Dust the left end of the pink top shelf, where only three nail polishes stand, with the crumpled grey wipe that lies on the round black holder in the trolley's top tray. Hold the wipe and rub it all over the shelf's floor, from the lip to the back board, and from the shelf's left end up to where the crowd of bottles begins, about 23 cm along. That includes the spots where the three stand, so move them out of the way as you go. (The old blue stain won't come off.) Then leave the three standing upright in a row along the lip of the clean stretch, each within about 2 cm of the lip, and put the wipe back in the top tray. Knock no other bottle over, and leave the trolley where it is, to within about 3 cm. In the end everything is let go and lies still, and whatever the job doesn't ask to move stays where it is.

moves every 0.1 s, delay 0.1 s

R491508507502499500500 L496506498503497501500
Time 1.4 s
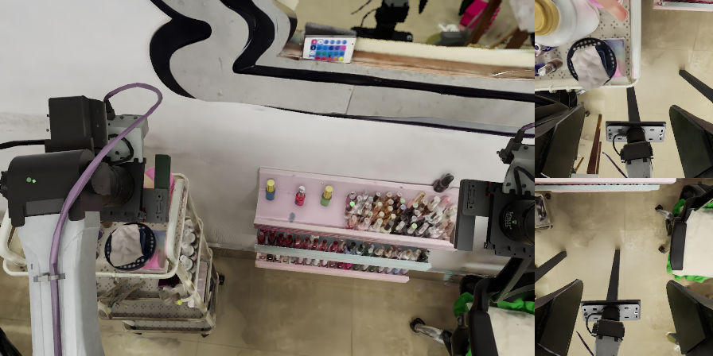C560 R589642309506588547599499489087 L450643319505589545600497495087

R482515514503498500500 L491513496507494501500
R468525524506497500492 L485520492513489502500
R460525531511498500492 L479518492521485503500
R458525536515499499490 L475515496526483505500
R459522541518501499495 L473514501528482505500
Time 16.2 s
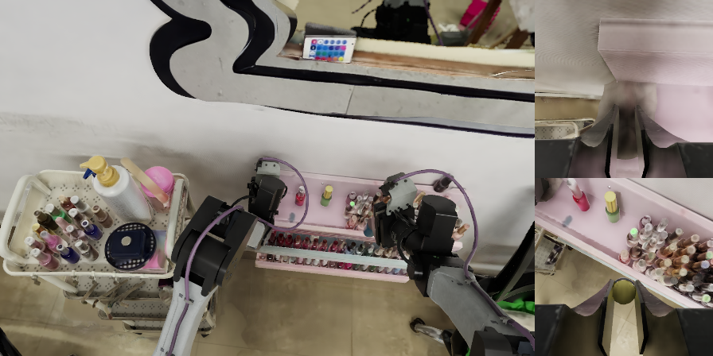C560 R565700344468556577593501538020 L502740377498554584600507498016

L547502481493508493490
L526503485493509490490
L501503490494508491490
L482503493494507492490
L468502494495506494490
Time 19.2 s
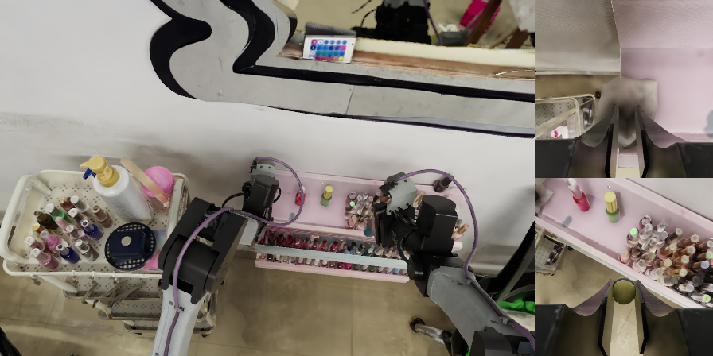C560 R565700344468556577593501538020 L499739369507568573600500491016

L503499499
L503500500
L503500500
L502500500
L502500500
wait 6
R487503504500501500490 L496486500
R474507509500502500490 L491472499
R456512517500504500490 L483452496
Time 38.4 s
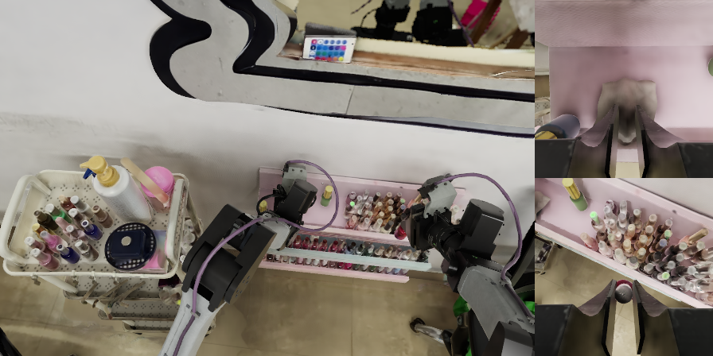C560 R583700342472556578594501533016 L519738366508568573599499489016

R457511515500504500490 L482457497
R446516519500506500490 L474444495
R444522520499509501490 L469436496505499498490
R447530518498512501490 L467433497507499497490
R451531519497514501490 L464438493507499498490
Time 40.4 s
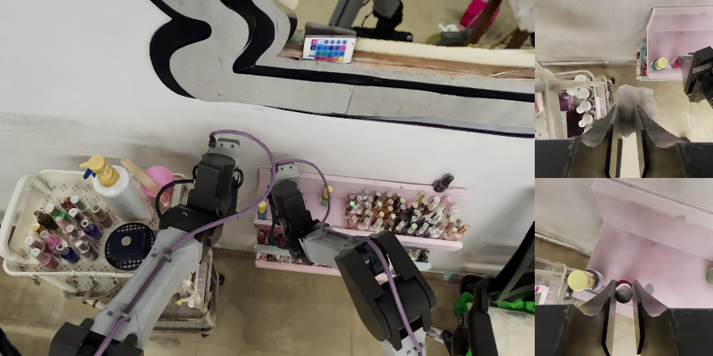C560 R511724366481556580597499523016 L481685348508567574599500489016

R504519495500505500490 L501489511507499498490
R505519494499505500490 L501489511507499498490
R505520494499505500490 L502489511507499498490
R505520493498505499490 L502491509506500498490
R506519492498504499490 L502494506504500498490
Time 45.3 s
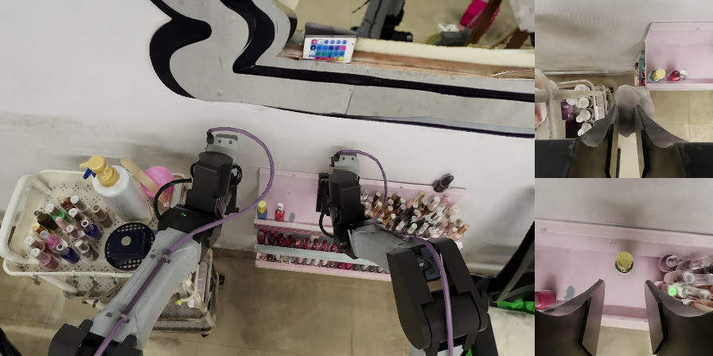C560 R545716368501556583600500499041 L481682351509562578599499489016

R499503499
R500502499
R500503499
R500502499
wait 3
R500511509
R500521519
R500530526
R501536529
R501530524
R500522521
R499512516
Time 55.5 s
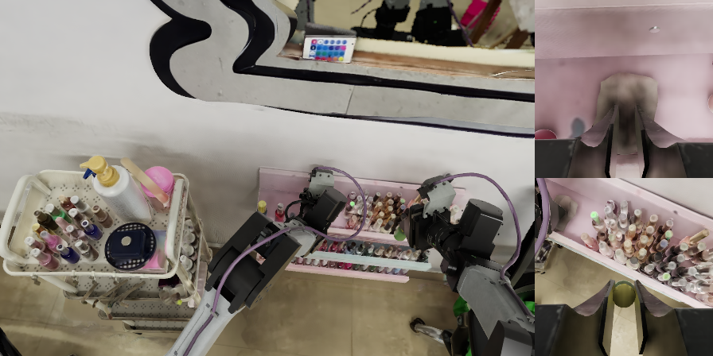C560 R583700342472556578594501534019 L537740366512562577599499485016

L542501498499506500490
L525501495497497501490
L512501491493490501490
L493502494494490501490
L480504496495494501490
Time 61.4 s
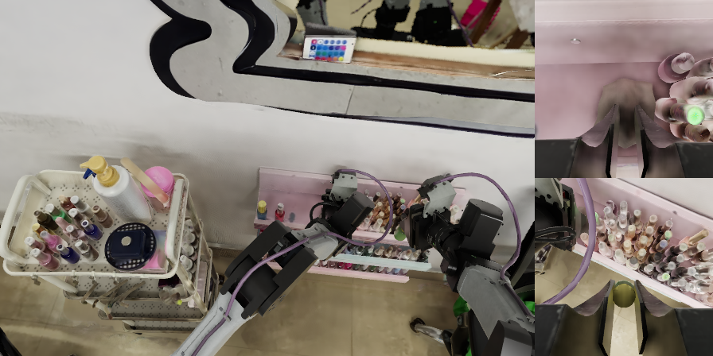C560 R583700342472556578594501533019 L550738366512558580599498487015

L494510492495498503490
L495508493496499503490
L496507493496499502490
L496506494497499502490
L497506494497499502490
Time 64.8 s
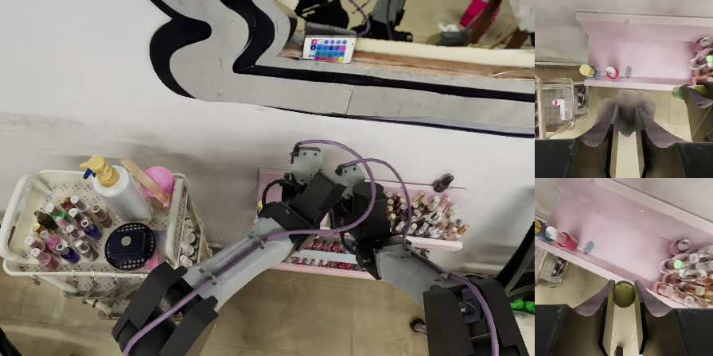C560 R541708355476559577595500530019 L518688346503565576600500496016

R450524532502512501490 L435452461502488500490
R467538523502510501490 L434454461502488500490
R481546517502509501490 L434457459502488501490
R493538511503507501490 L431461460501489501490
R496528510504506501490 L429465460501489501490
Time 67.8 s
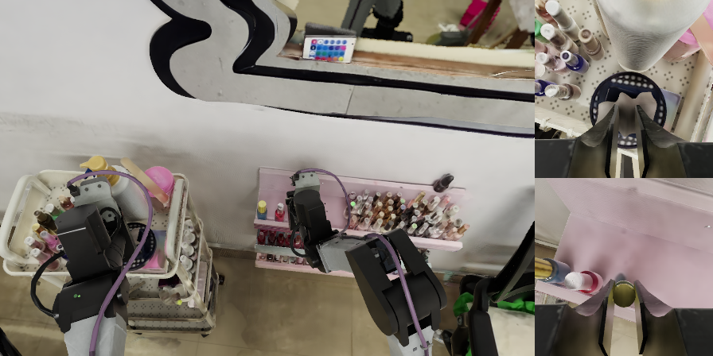C560 R523728364485555582598500518019 L432675322476560576595499531016

R500503498 L502506496
R500502498 L502506496
R500502499 L502506496
R500502499 L502506496
R500502499 L501505497
R500502499 L501504498
R501502499 L501504498
R500502499 L501504498
R501502499 L501504498
R501502499 L501504498
R500502499 L501504498
R500502499 L501504498
R501502499 L501504498
R501502499 L501503498
R500502499 L501503498
R500502499 L501503498
R500502499 L501503498
R500502499 L501503498
R500502499499500499516 L501503498499499500535
R500502499499500499516 L501503498499499500535
R500501499499500500513 L501503498499499500529
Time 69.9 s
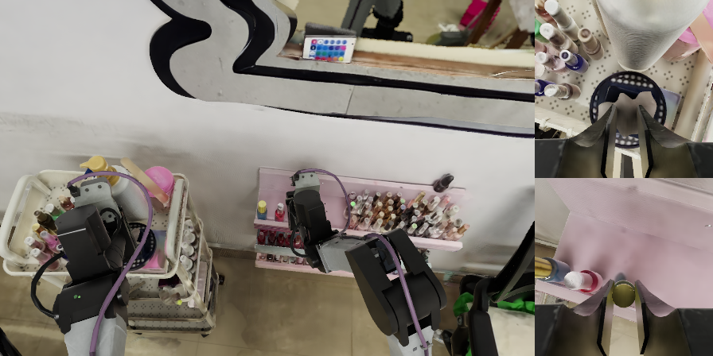C560 R524730363485557581598499518027 L432676321476561576595499531034

R497488507504500502500 L498497501
R495478512507500503500 L498497501
R494478513508500503500 L498497501
R495478512508500503500 L499497501
R495470511508500503500 L501485497
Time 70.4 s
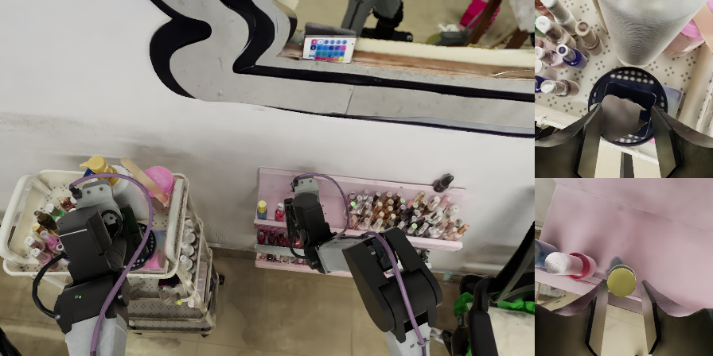C560 R525734361486561578598498519034 L432677321476562575595499531049

R496464508507500503500 L502472494
R498451502505500502500 L504455487501500500504
R499443497504500502500 L505440483503500501500
R513447485 L504431486508500502507
R526458475 L502426492513500504505
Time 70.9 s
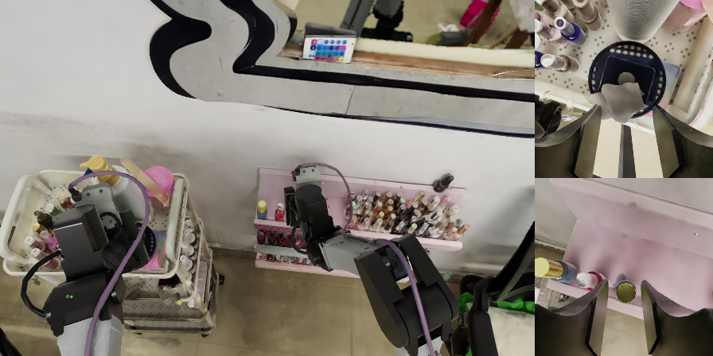C560 R523718364484553583598501519034 L435673314479571567595499531054

R545479464495500498510 L500436497514500504505
R558492460493499497510 L499446500513500504500
R566498459494499497512 L498455506513500504500
R563497460495497498506 L496458510515500505500
R555493462497495499510 L495460514516500506500
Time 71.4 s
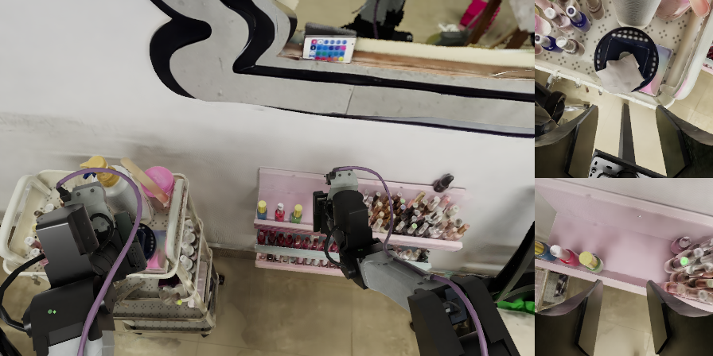C560 R543707352488554583599500514047 L437664308480573565595499531059

R549492464497494499506 L494459516517500506500
R540494468497493499508 L493458517518500506500
R533498470496493499500 L493458518518500506500
R521503474496492500500 L494461518517500506500
R514506477495493500500 L494469516515500505500
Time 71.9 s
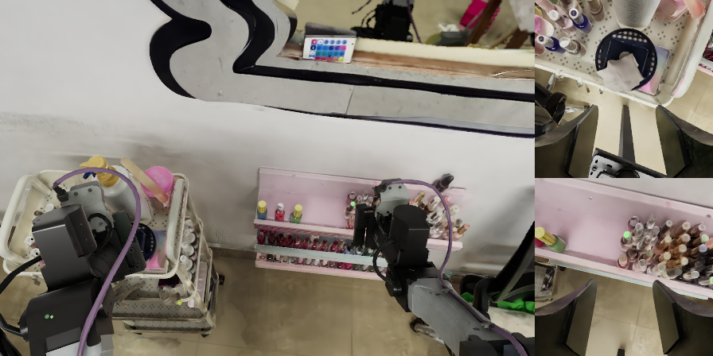C560 R564701343490553584599499513058 L437660307479571568595499531059

R504508482495493500500 L494480515511500504500
R499507486496494500500 L495487513508500503500
R497507488496495500500 L496491511506500502500
R498507489496496500500 L497494508504500501500
R499506489497497501500 L498497505
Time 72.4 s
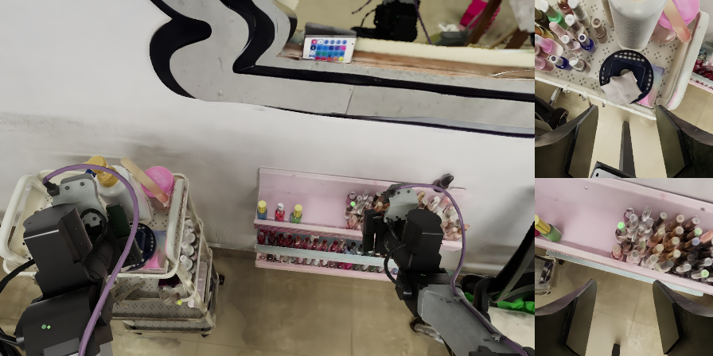C560 R566701341487554583599499516059 L436654310476563574595499531059

R499506490497497501500 L499499502
R499505492498498501500
R499503495
R499502497 L500502500
hold
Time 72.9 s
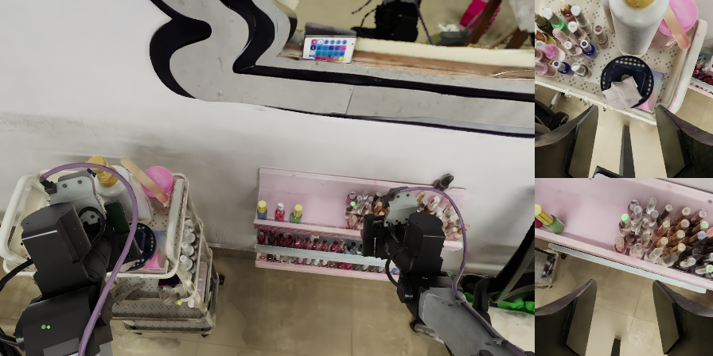C560 R566703338484556581598500519059 L435653311476561575595499532059

hold
hold
hold
hold
hold
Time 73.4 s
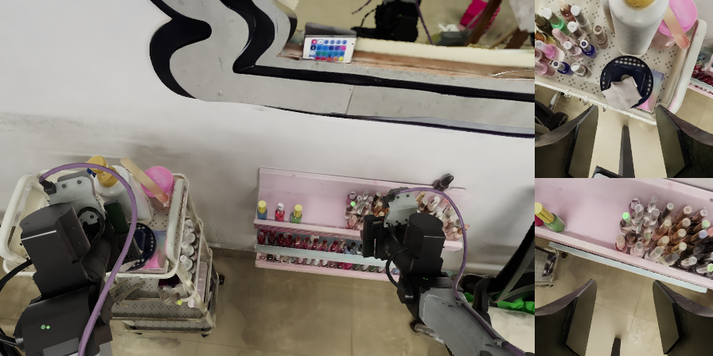C560 R566703338484556581598501519059 L435653311476561576595498531059

hold
hold
hold
hold
hold
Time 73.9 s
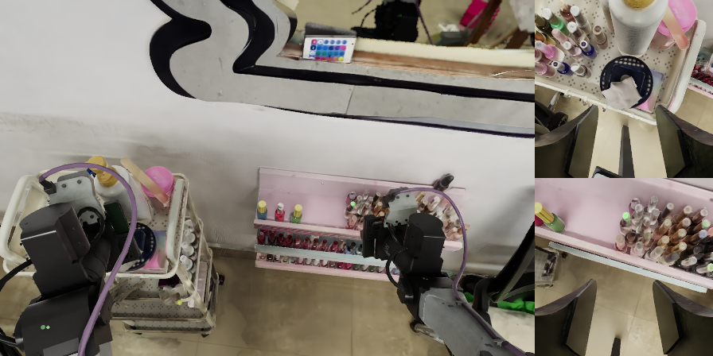C560 R566703338484556581598501519059 L435653311476561576595498531059

hold
hold
hold
hold
hold
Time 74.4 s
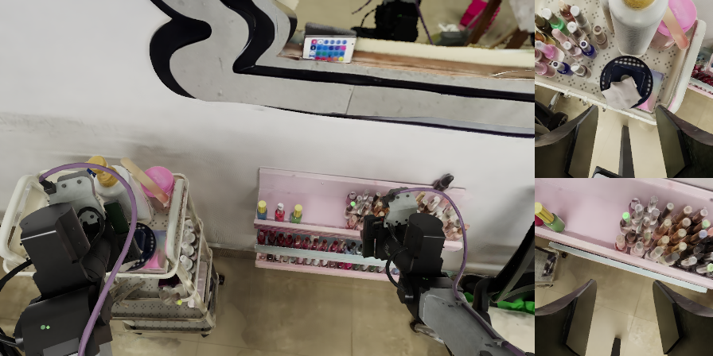C560 R566703338484556581598501519059 L435653311476561576595498531059

done
